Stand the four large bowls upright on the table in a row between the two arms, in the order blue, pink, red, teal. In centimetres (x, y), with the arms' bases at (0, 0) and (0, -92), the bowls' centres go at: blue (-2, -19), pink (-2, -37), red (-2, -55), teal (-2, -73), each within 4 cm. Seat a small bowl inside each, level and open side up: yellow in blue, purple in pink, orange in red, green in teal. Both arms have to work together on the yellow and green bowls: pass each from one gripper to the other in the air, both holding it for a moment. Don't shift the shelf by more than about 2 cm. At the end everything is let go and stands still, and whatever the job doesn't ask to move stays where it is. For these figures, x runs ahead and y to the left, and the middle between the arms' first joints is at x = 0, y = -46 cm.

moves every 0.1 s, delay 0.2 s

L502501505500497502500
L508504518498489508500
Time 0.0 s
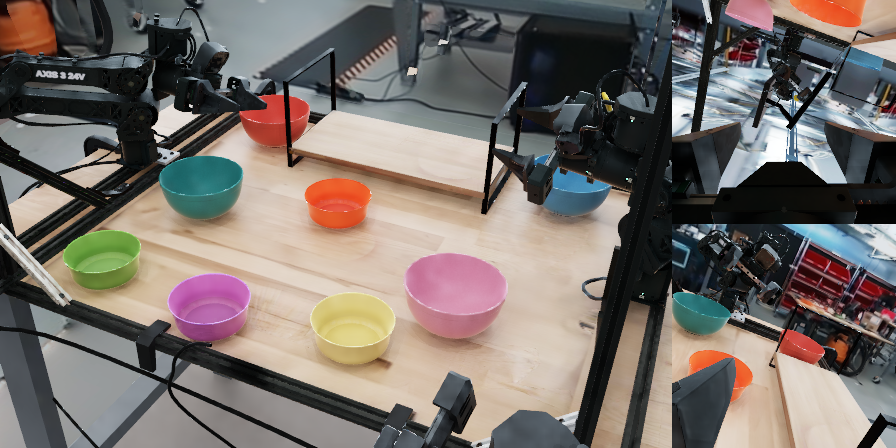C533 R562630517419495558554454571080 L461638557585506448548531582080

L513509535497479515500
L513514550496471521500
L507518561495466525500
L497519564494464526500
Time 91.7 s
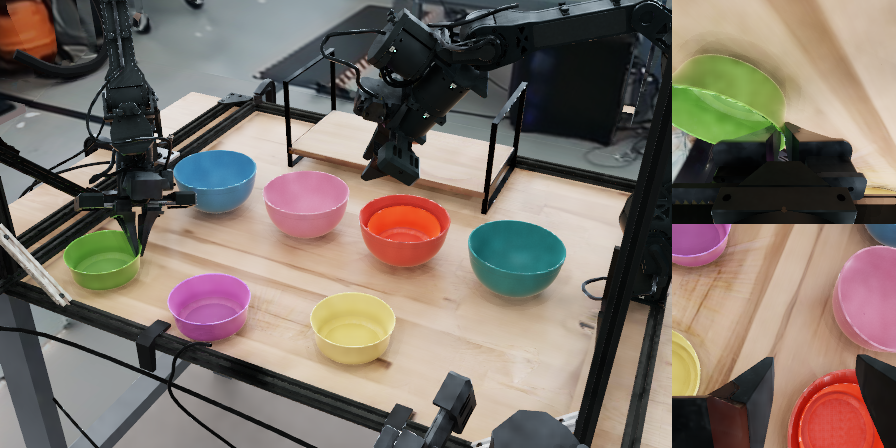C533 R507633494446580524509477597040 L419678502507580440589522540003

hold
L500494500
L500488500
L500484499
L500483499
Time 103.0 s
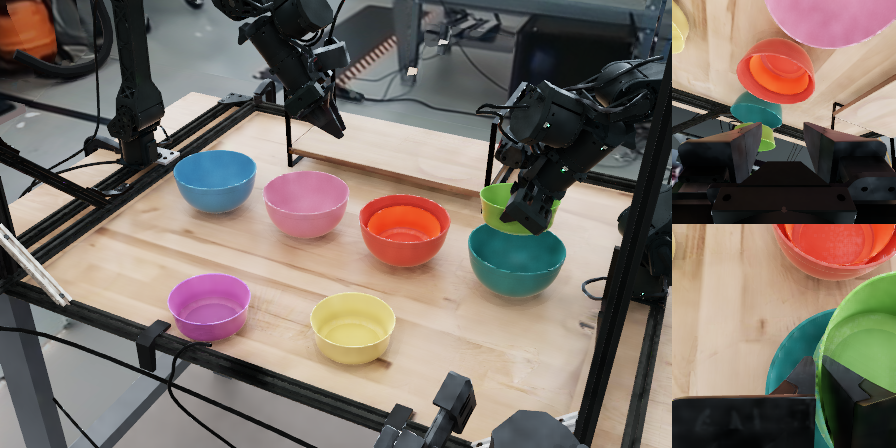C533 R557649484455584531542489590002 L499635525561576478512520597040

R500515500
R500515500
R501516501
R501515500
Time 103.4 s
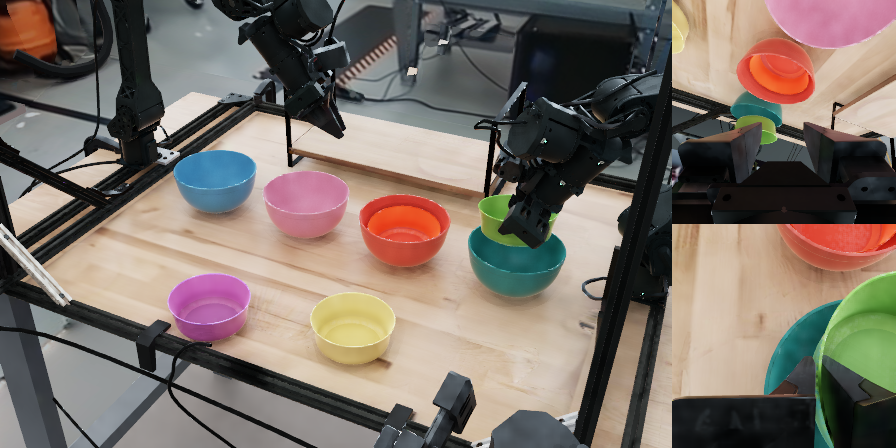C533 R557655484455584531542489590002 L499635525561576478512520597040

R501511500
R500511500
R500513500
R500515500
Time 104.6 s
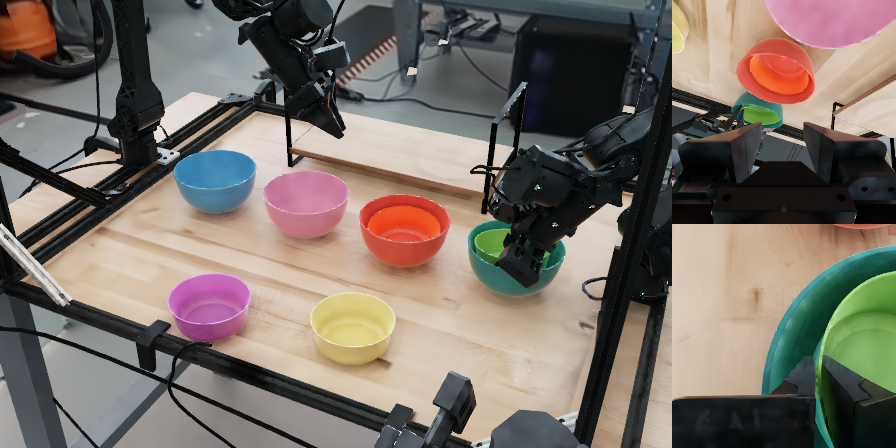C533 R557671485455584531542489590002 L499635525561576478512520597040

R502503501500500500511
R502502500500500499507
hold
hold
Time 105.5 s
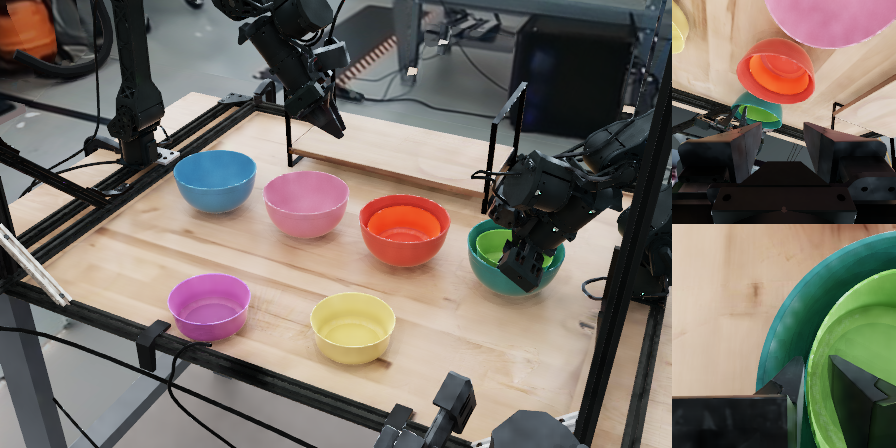C533 R559670484455584531542489590012 L499635525561576478512520597040

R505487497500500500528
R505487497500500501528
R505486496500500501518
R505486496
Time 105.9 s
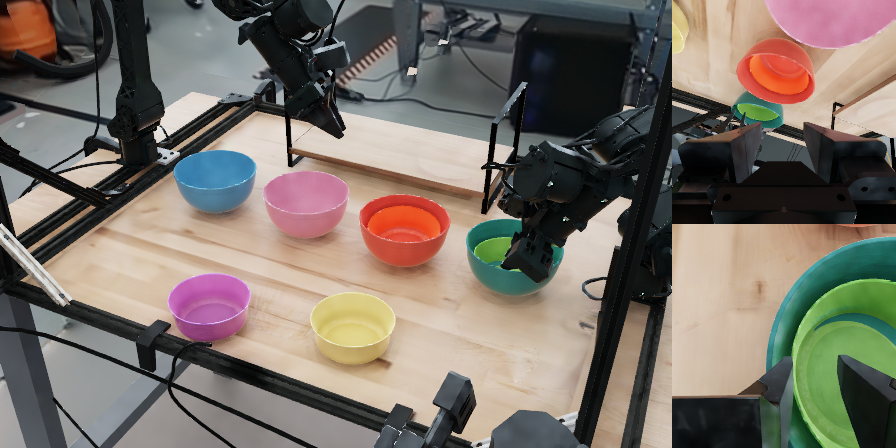C533 R561665483455584531542489590037 L499635525561576478512520597040

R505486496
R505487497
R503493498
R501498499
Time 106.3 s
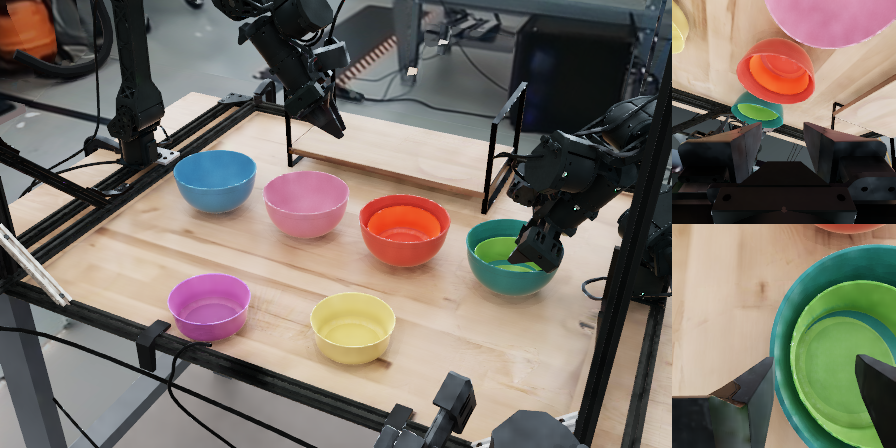C533 R563660481455584531542489590040 L499635525561576478512520597040

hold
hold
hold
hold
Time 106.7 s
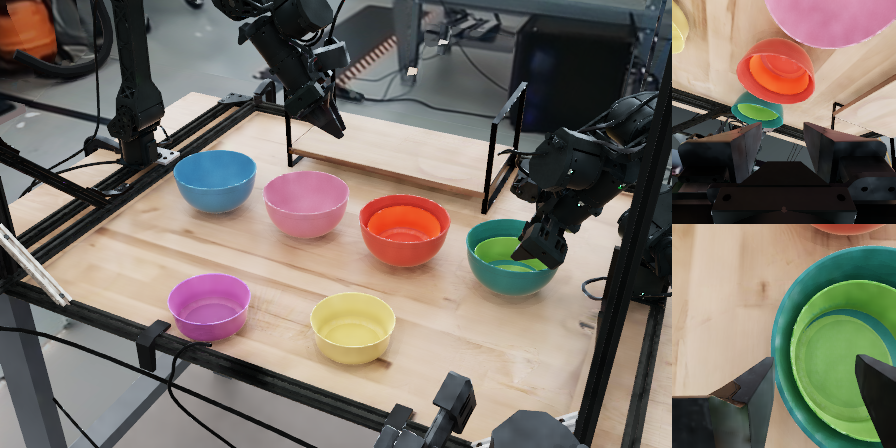C533 R563659481455584531542489590040 L499635525561576478512520597040

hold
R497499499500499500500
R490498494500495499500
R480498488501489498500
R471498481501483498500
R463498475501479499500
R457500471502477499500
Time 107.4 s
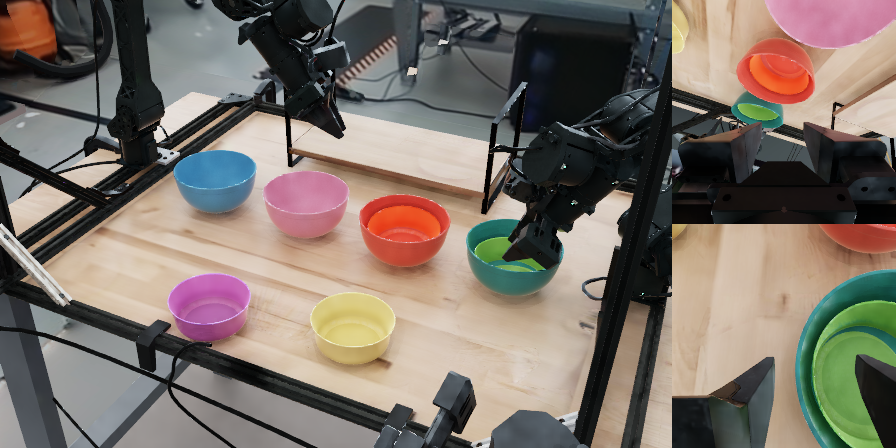C533 R556659477452584526530488595040 L499635525561576478512520597040

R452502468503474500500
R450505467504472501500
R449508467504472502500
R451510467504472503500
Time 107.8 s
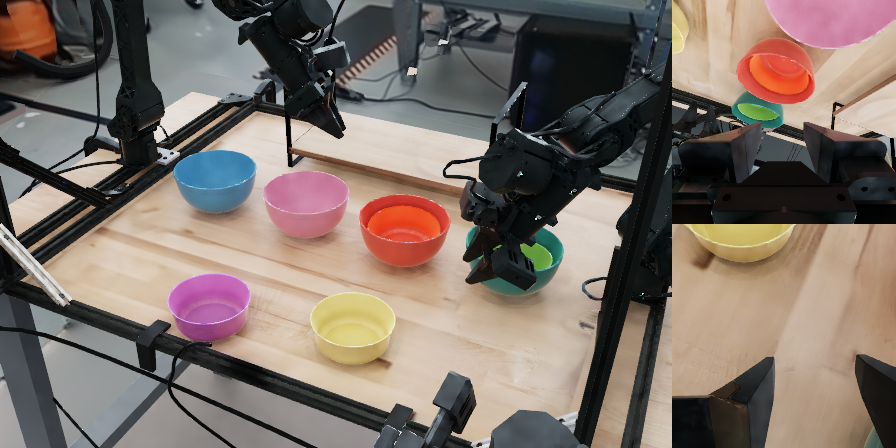C533 R538660465447584511495484599040 L499635525561576478512520597040

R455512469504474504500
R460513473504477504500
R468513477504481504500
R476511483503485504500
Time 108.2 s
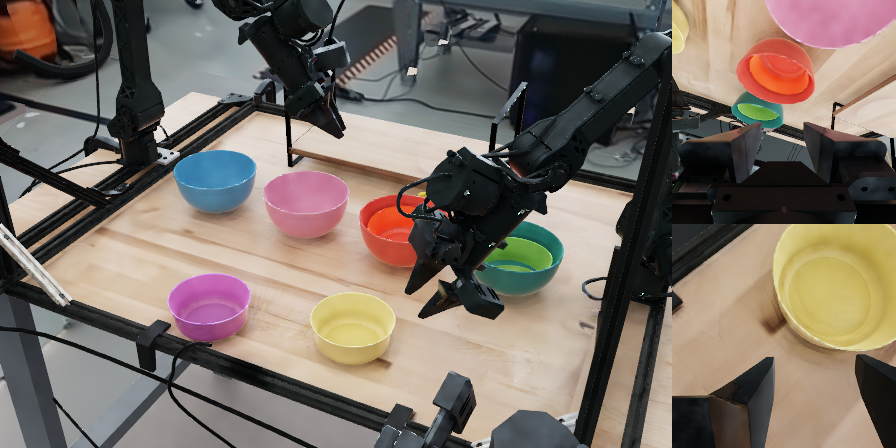C533 R519665452442582494461478589040 L499635525561576478512520597040

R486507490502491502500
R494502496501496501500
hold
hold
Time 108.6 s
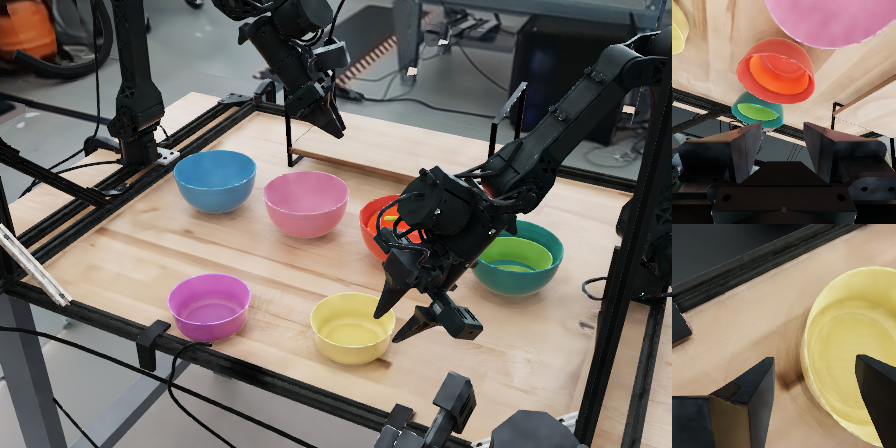C533 R513669448441580488449475582040 L499635525561576478512520597040

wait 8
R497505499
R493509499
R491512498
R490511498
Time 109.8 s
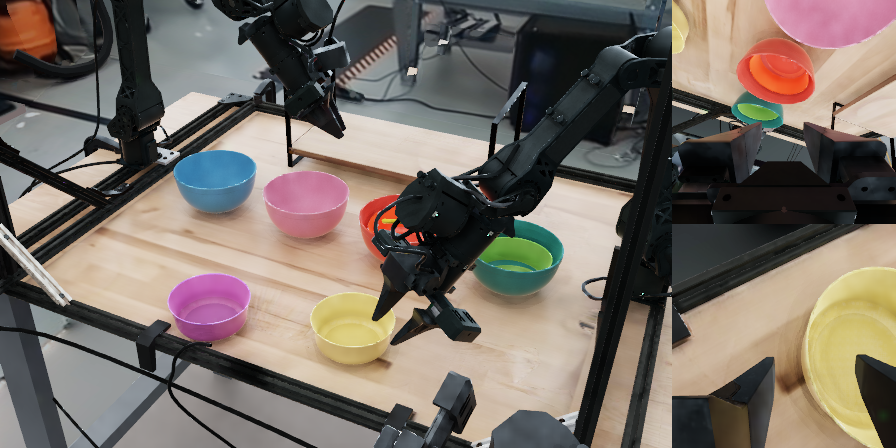C533 R512671448441580489449475582040 L499635525561576478512520597040

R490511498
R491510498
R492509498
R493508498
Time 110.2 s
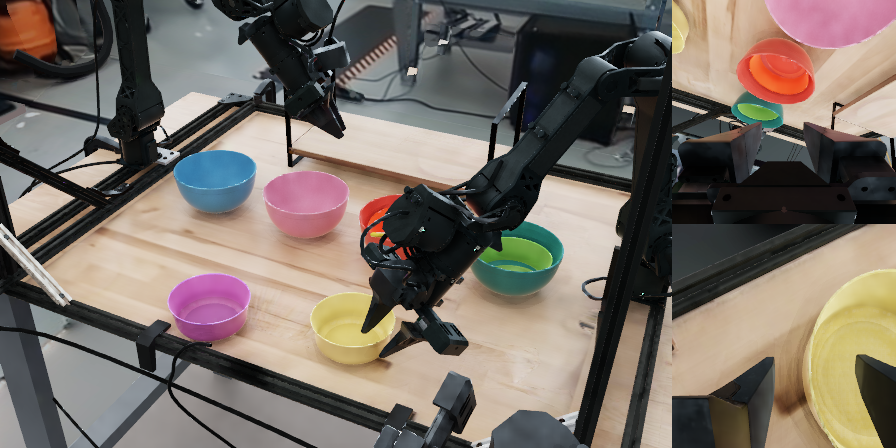C533 R508675447441580489450475583040 L499635525561576478512520597040

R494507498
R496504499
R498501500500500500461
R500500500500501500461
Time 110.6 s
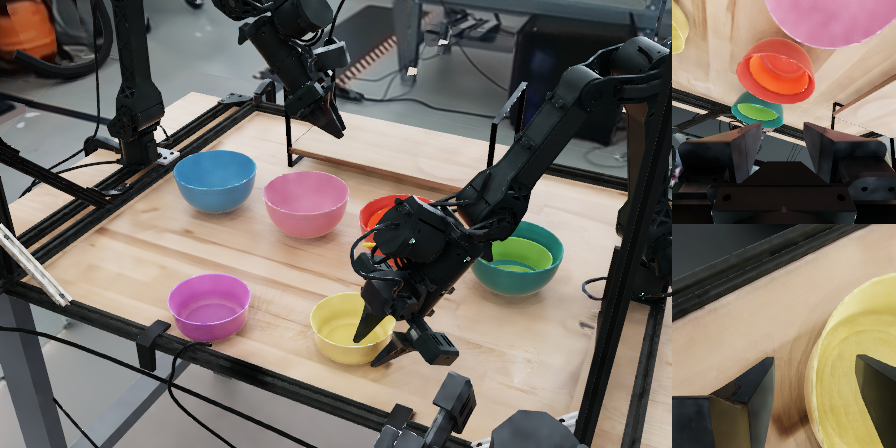C533 R506678446441580489450475583040 L499635525561576478512519597040

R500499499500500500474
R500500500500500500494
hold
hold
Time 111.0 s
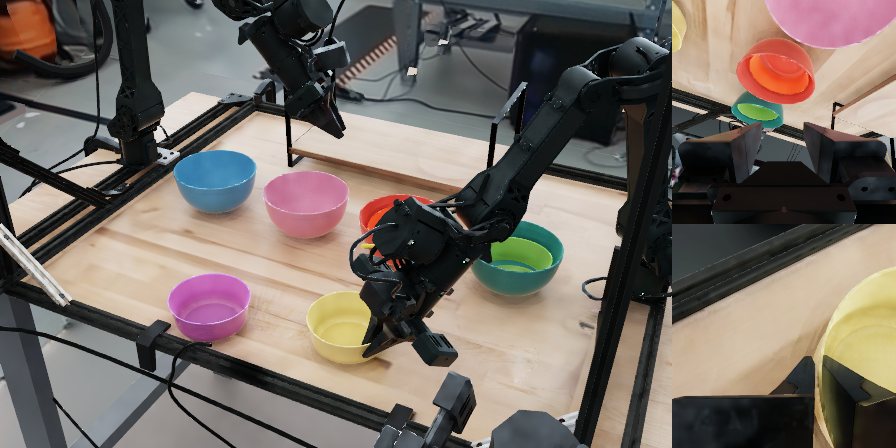C533 R506678446441580489450475583003 L499635525561576478512519597040

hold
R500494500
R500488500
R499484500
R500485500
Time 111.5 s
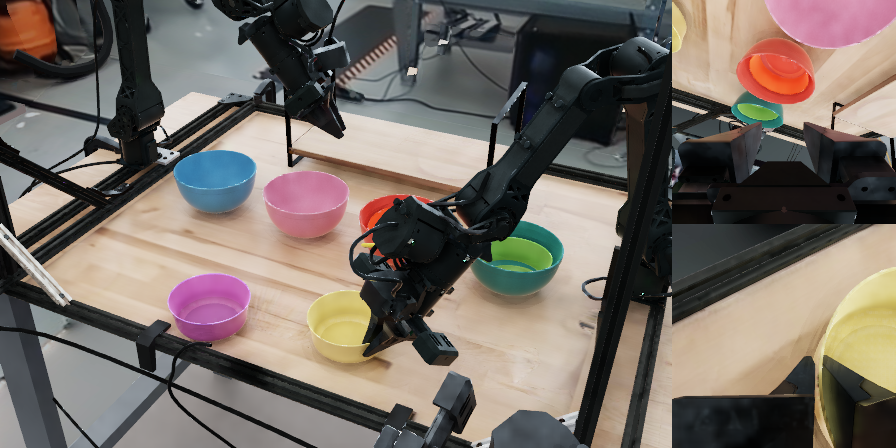C533 R506676446441580489450475583003 L499635525561576478512519597040

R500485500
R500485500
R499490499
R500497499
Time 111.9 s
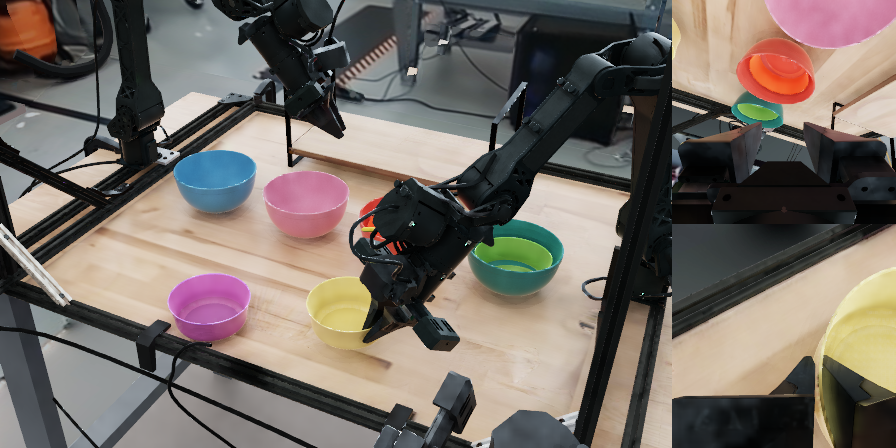C533 R506670446441580489450475583003 L499635525561576478512519597040

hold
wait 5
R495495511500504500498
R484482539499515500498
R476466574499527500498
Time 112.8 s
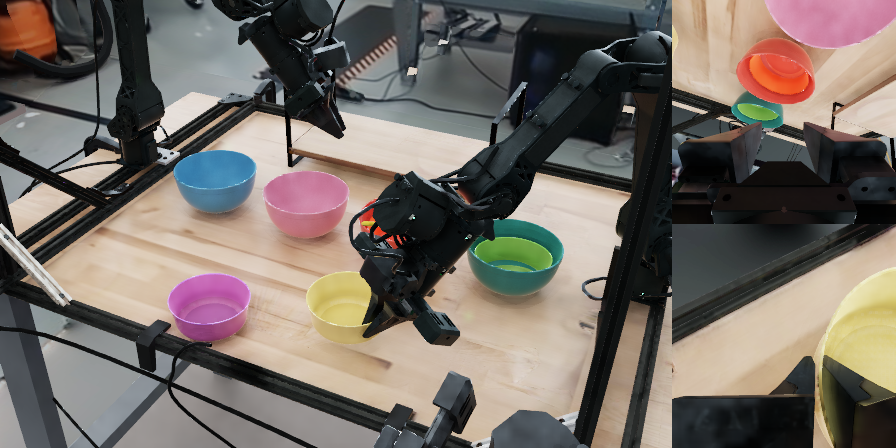C533 R505669447441580489450475583003 L499635525561576478512519597040

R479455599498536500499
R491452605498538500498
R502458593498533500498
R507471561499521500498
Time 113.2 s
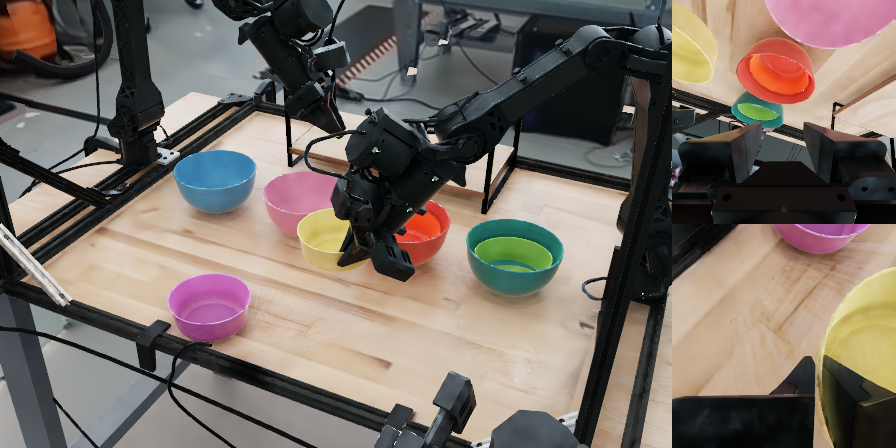C533 R498654482442580514492477597003 L499635525561576478512519597040

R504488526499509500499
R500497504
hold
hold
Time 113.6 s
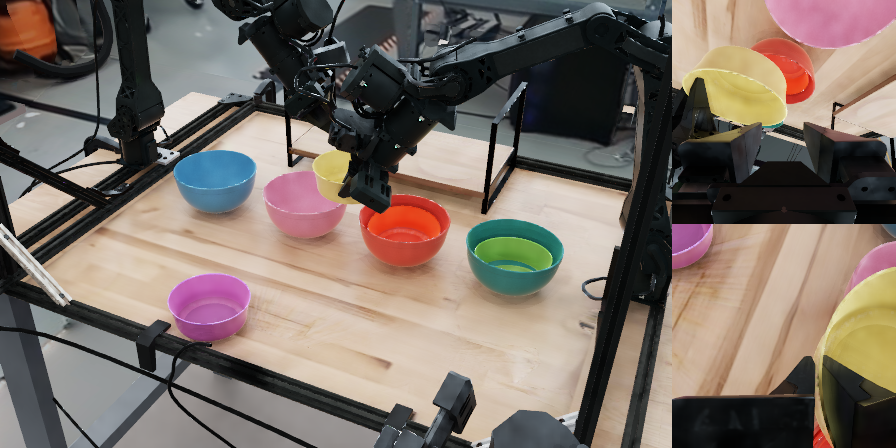C533 R499646497446580524510477597003 L499635525561576478512519597040

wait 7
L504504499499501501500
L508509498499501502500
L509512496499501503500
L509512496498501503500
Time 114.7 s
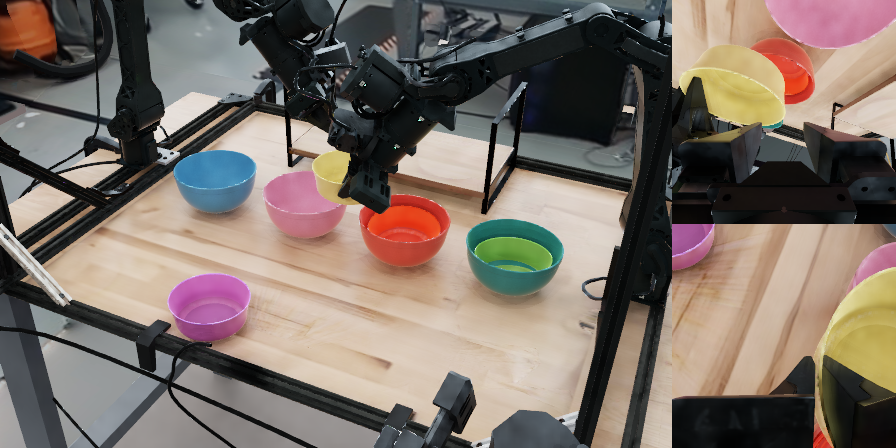C533 R499646497446580524510478597003 L501637525560577476511521597040

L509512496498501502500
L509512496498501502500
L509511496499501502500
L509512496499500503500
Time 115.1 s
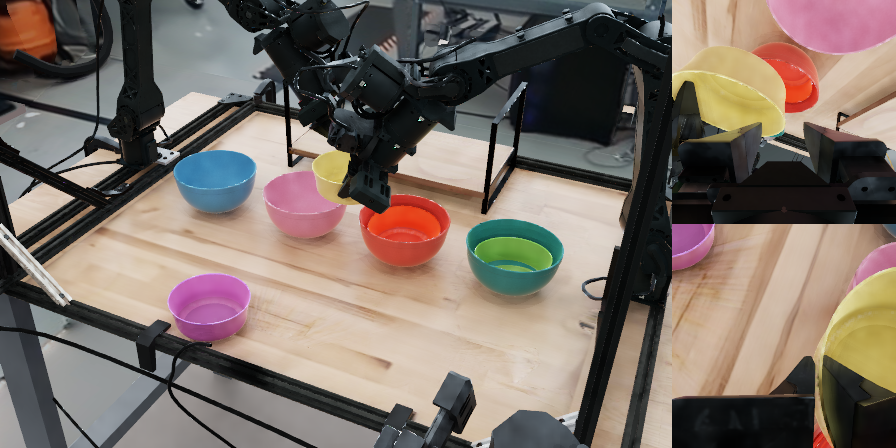C533 R499646497446580524510478597003 L504641523557578474512523597040

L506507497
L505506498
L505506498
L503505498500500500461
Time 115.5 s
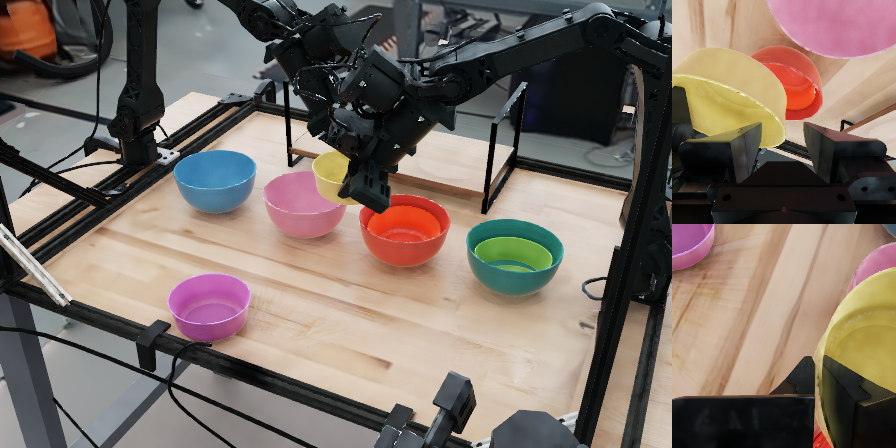C533 R499646497446580524510478597003 L507645522555579473511524596040

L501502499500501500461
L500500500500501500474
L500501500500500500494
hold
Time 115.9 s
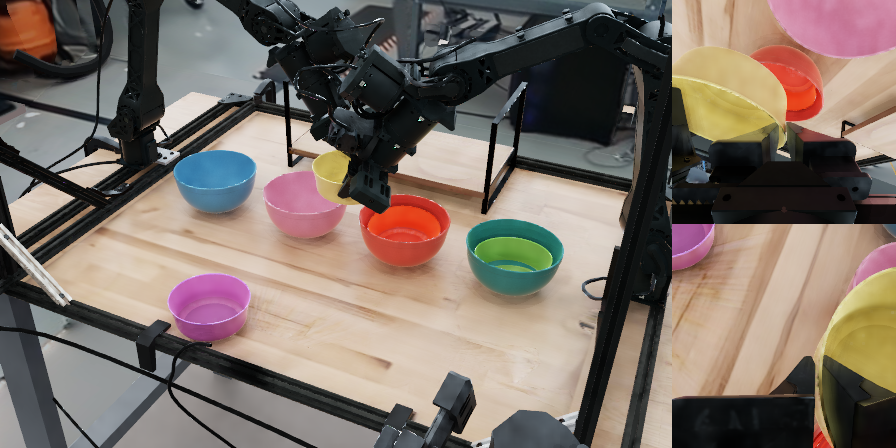C533 R499646497446580524510478597003 L507646522555579473512525596005

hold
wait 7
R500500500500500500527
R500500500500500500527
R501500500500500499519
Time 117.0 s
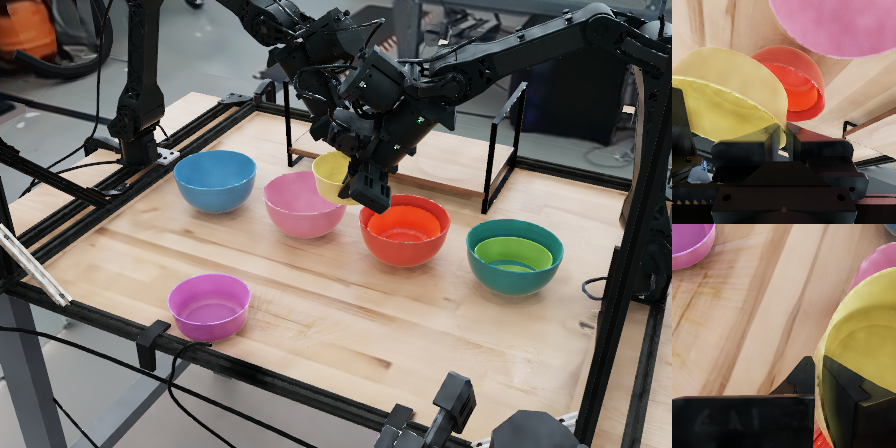C533 R499646497446581524510478597009 L507646522555579473512525596003

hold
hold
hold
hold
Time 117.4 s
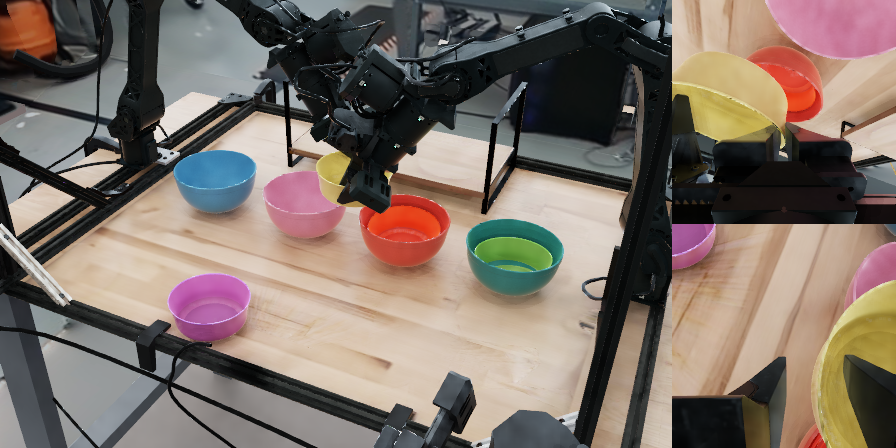C533 R499646497446581524510478597028 L507646522555579474511524596003

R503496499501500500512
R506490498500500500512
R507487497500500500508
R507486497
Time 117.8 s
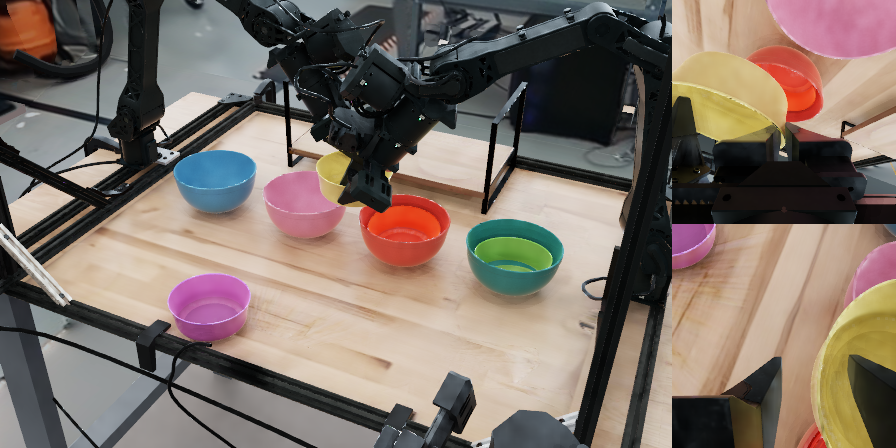C533 R500645497446581524509477597039 L508646522555579474511524596003

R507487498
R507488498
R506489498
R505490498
